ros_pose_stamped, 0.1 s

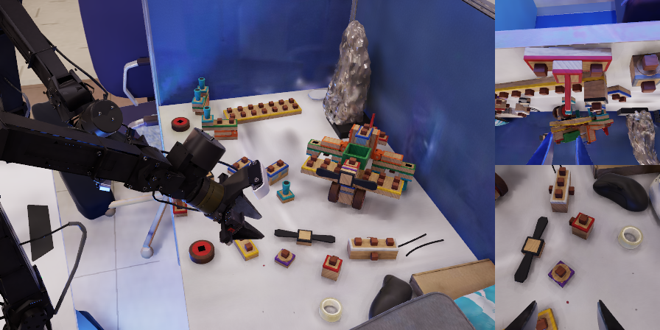R 413 -286 125, 71 -26 -65, -34 -94 0, 46. L 292 -30 102, 68 -20 -70, 28 96 0, 19. Camera 161 -819 740, 31 71 -63, 92 -40 0
right_pose: {position: {x: 0.4128, y: -0.2857, z: 0.1253}, orientation: {x: 0.896, y: -0.154, z: 0.411, w: 0.073}}
right_gripper: {position: 0.0458}
left_pose: {position: {x: 0.2924, y: -0.0301, z: 0.1020}, orientation: {x: 0.132, y: 0.913, z: -0.055, w: 0.383}}
left_gripper: {position: 0.0194}

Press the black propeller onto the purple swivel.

right_pose: {position: {x: 0.4414, y: -0.2735, z: 0.1083}, orientation: {x: 0.901, y: -0.191, z: 0.380, w: 0.082}}
right_gripper: {position: 0.0492}
left_gripper: {position: 0.0204}
